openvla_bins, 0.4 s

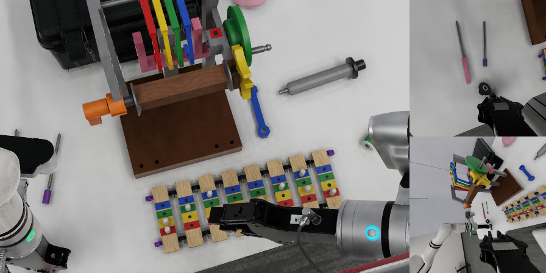R 25 93 618, -85 2 53, 50 40 77, 22. L -229 188 794, -1 49 87, 100 9 -4, 4. Camera 822, 0 -34 -94

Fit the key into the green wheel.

128 128 128 128 128 128 94 146 109 91 122 129 102 0
